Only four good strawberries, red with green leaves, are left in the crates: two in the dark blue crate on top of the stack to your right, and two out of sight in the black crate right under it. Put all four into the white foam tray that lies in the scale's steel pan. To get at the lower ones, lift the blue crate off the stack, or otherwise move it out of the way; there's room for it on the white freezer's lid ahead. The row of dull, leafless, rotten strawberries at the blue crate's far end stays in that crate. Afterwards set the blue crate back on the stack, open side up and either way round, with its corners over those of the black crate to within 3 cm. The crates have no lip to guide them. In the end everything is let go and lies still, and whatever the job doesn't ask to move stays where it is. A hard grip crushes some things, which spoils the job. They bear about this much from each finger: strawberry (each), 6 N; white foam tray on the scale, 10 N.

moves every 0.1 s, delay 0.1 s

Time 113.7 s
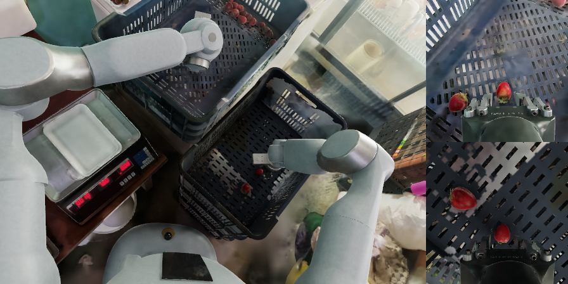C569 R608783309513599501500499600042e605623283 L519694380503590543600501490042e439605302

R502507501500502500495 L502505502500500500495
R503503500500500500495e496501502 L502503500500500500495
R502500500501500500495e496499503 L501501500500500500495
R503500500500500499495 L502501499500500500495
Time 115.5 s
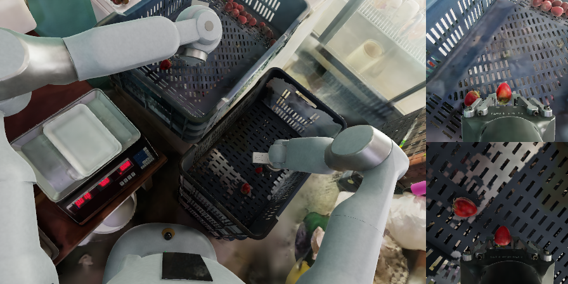C569 R601771308509599505508494600030e608612283 L513676376501589546599504490028e431597299

R470472497503504504500 L478463484504502502500
R476479498502503503500 L484472487504502502500
R482485499502502502500 L486482489503501502500
R484488501502501502500 L488485492
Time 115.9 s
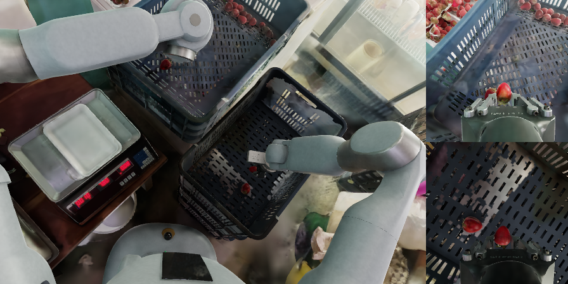C569 R592762307506599508513491599030e611604281 L505663370499586551599508489028e422590295

R491493500 L494492495
R496497501 L498496499e497493497
R499499502 Le499495498
R499499502
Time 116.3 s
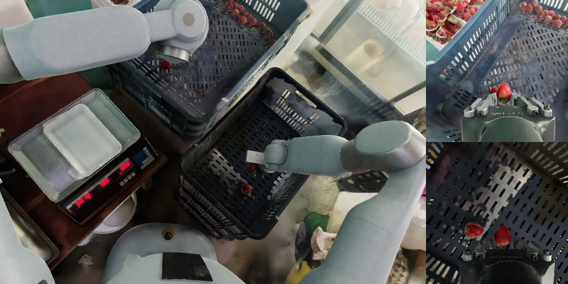C569 R590761306505600508513491599030e611602280 L503661369499586551599508489028e420588294

R499499502
R499499502
hold
hold
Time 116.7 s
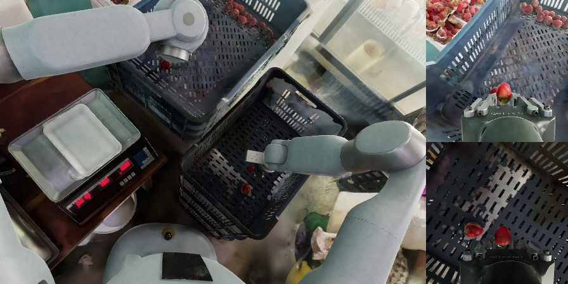C569 R590760307505600509513491599030e612601280 L503661369499586551599508489028e419587293

hold
R491496501501502502500 L493496496501501501500
R482492501502503505500 L485492492502501503500
R466480499503505510500 L471479485506503507500
R455471497504507513500 L463469479509507509500
R458470496504506512500 L470473481508507508500e474470475
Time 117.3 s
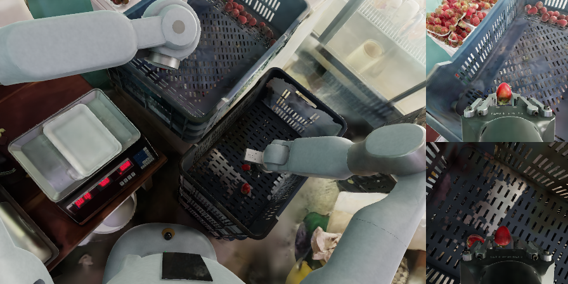C569 R578753307494599513522489597030e616599277 L492653364494582557598517486028e413583288

R465474494503504510500 L480484484506505506500e485470479
R470476494503504509500 L482488487505503505500
R478483496502503507500e514498486 L486492492503502503500
R478483495501503506500e514500486 L488493493502502502500e492483486
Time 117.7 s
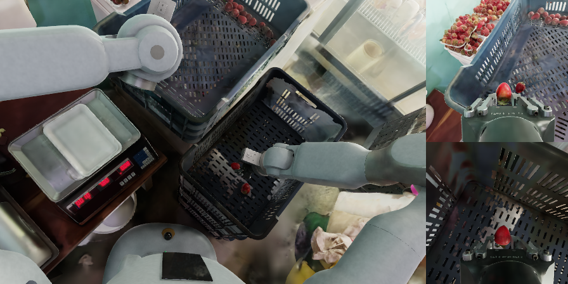C569 R567744305482597518529488595030e622594271 L485647359492577563595525482028e406575280

R475479495502503507500 L486492492503502503500e491479482
R470475494503503509500 L483490491504502504500
R479482495502503506500 L489495493502502503500
R479482494502503506500 L488496493502502502500
